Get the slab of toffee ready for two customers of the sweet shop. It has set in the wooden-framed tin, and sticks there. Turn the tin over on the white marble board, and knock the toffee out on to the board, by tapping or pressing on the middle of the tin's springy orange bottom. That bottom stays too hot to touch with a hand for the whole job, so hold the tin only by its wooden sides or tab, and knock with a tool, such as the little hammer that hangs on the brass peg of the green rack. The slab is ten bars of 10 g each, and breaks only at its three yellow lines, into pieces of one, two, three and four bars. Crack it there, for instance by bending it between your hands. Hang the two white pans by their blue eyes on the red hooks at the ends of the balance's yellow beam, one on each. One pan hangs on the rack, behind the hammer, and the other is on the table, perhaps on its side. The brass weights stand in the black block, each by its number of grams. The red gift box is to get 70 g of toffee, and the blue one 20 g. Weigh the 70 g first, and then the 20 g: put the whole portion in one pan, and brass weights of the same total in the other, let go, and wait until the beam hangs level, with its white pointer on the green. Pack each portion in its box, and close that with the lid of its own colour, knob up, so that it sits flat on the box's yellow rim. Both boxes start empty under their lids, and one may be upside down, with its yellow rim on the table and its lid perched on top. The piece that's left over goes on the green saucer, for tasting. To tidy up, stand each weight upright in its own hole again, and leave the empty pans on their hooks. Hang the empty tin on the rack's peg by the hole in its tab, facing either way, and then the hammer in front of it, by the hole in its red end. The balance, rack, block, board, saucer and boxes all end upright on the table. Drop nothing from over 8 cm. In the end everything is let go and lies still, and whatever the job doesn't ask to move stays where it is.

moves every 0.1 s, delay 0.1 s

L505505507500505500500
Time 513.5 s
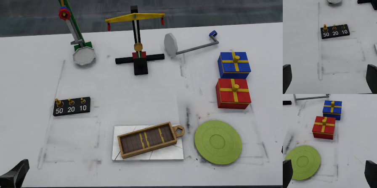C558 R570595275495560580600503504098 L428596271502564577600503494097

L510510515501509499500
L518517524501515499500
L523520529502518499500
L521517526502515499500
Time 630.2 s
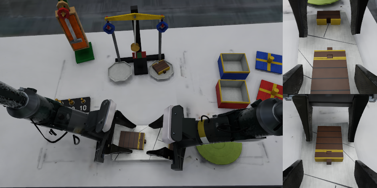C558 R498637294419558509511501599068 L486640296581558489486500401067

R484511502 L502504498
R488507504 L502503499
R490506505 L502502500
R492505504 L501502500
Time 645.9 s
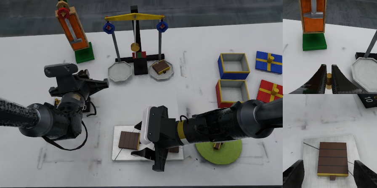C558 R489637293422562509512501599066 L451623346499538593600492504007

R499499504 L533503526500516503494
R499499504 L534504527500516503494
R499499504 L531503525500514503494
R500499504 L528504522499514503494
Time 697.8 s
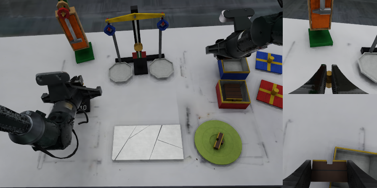C558 R560628359495587550600503506046 L444625339497536593600493506007

R529507499494510500490 L472505477501486498494
R523510498494508500490 L476505480501487498494
R515508498496505499490 L484511486498492500494
R509504498498503499490 L491517492496496502494
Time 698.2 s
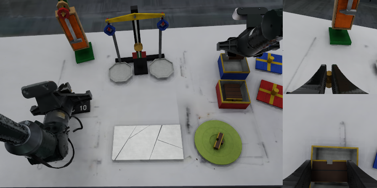C558 R568629359499589545600503496046 L436625333484534593597489521007

R506501499 L496520494495499503494
R505500499 L498516495496500503494
R504500499 L498513496496500502494
R504500499 L498512497497500502494
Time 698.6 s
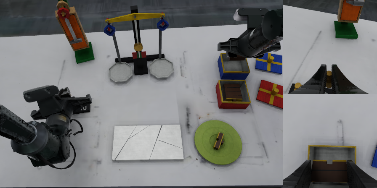C558 R569630359500590544600502495046 L435629332482537591597492523007

R504500499 L498513498496500502494
R503500499 L498513498496500502494
L499513499497500502494
L500512499497500502494
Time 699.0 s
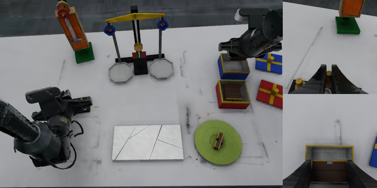C558 R570630359501590544600502494046 L434631331481540590597494523007

L500508499
L500504499
L500504499
L500504499
L500504499
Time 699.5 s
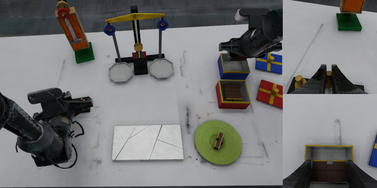C558 R570630359501590544600502494046 L434633331480541589597495523007

L500503499
hold
hold
hold
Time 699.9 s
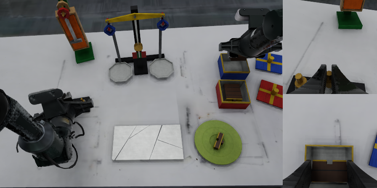C558 R570630359501590544600502494046 L434634331480542589597496523007

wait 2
R498503501499500500490 L500502499
R497506501 L500505498498501501494
R497510501497499500490 L500506497
R497514502497499500490 L499507497497500501494
R497517502496499500490 L499508496497500501494
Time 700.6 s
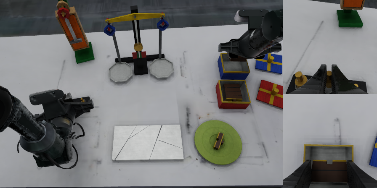C558 R570631359501591542600501494046 L434635331480542589597497523007

R497518501496499500490 L499507496497500501494
R497518501496499500490 L499508497
R497517501496499500490 L499508498497500501494
R497515502497499500490 L499506498
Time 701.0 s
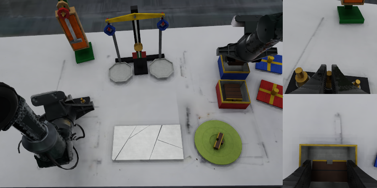C558 R570637359502592538600501494046 L434637330480544588597499523007

R497514502 L500503499
R497510501 L500503499
R497507502499499500490 L500503499
R497504503 L500503499
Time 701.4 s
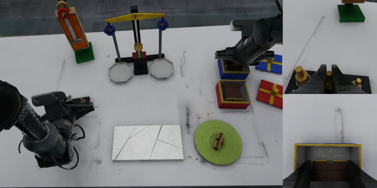C558 R570640359502593536600501494046 L434637330480544588597499523007

R497502503 L500502499
R497502502500499500514 L500502499
R497502501500499500506 L500502499
R497501501 L499502499
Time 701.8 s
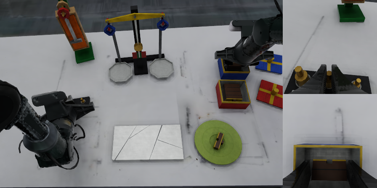C558 R570641359502593535600501494051 L434637330480544587597499523007

R498502501 L499502499
L500502499
L500502499
L500502499
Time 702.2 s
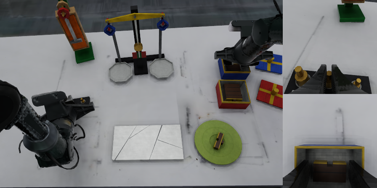C558 R570641359502594535600500494052 L434637330480544587597499523007

hold
hold
R500494500502500501500 L500497501
R500487500 L500497501
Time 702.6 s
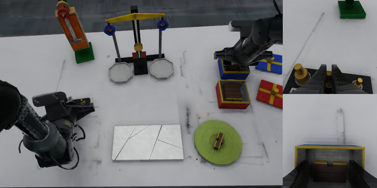C558 R569641359502594535600500494052 L434639330480546586597499523007

R500476499505500501500 L500498501
R501466498507501501500 L500498501
R515469498502505501500 L500497501
R529476499496509502500 L500498500
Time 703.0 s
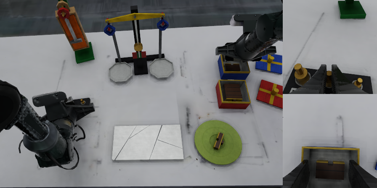C558 R569634360501592540600501495052 L434639330480546586597499523007

R527487497494509501500
R533493497492509502500
R537500498491510502500
R544502499490511502500
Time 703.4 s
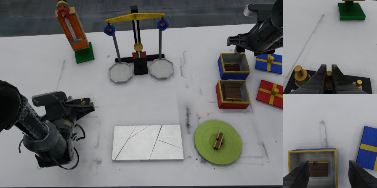C558 R578629361504593536599501487052 L434638330480545587597499523007

R532503497492508502500
R529505496493507502484
R527506497493507502484
R527506498493507502492
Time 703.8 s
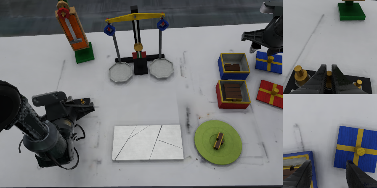C558 R589630362505596528598501478041 L434638330480545587597499523007

R526506497493507502500
R519505496495505501500
R515505496495505501500
R512505497496504502500
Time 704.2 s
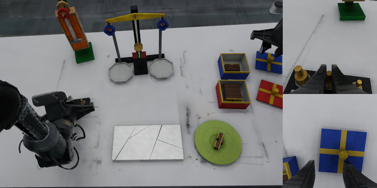C558 R596632362506597522596500473036 L434638330480545587597499523007

R512504497496505502500
R511504497496505502500
R510504497496504502500
R510504496496504502500
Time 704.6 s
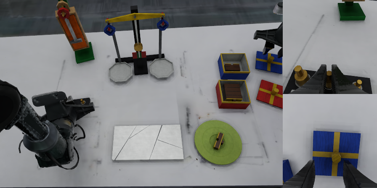C558 R599634362506598519595500470036 L434638330480545587597499523007

R509504496497504502500
R507502496497504501500
R504501496498503501500
R502500496499503501500
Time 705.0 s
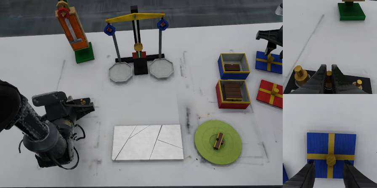C558 R601635362506598517595500468036 L434638330480545587597499523007

R502500496
R502500496
R502500496
R502500496
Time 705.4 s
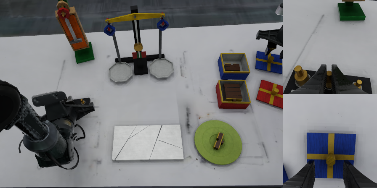C558 R601635362506598517595500468036 L434638330480545587597499523007

R501500497
R500499498
R500499499
hold
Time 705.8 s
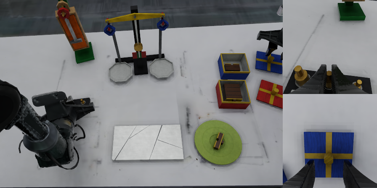C558 R602635362506599516594500466036 L434638330480545587597499523007

hold
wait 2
R500509502 L500500500500500500520
R501520504 L500500500500500500520
R501523505 L500500500500500500514
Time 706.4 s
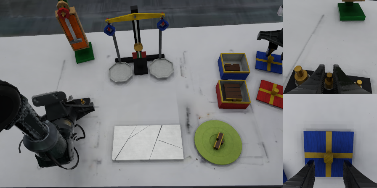C558 R602636361506599516594500466036 L434638330480545587597499523017

R501523506
R501516505 L503491489
R500509504 L505482478
R500506504501500500486 L497476477496501498500
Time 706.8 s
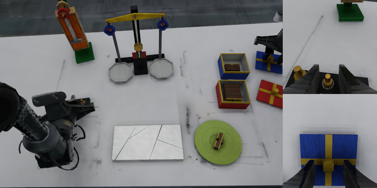C558 R602641362506599515594500466036 L435636329480544588597499522025

R500505503501500500486 L486476481491502496500
R500505503500500500492 L479479487488503495500
R500505503 L478482490488504495500
R500504503500499500484 L480484492488505496500
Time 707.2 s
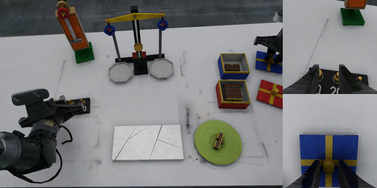C558 R602642362505599515594500466023 L430627324483550585597496522025

R501501503501499500484 L481484492489505497500
R501498503501500500493 L482482492490505498500
R501498503501500500494 L484478494491504498500
R500491502501500500494 L484474494491503499500
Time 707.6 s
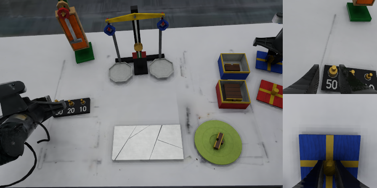C558 R602643362505599515594500466014 L423622320488560579598494520025

R500483500501500500494 L484473493491502499500
R496477498500498500490 L484470491490502500500
R492472495500496500490 L484468490490502500500
R483467493500493500490 L484465487489500501500
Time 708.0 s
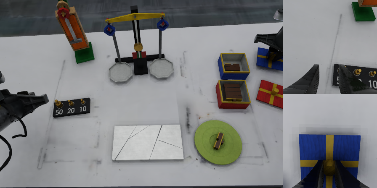C558 R602639363505598517594501466014 L417613318490568573598495519025

R476464491500491500490 L484462485489499501500
R466469490500490500490 L486466485490498501500
R459475489500489500490 L489471486491498501500
R464484489499491501490 L494479490494499501500
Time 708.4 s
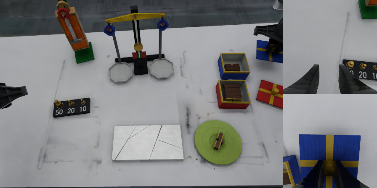C558 R595629362504598519596501474014 L411602314488575565598498520025

R463491489499492501490 L497486493496499500500
R462496489499492500490 L499492496
R465498490499493500490 L500494498
R468499493500494500490 L500494499
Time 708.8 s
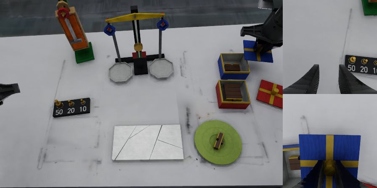C558 R583627360502598519598502483014 L410600313487578561598499521025

R474500495500495500490 L500493499
R479501496501496499490 L500493499
R483501496501497499490 L500495500
R487500497 L500497500
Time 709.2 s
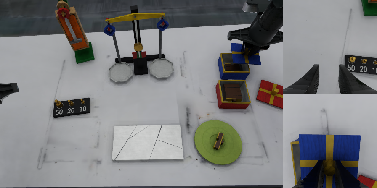C558 R575628359500598519599502488014 L410599312487578561598499521025

R491500497501497499490
R493501497500497499490
R493502497500497499490
R492502496500497499490
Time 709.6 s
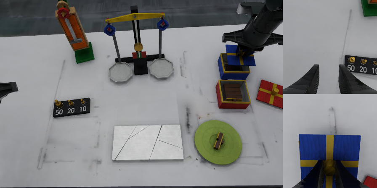C558 R572629359499598519599503490014 L410598312487578561598499521025

R492503496500497498490
R493502496500497498490
R496501497
R499500497
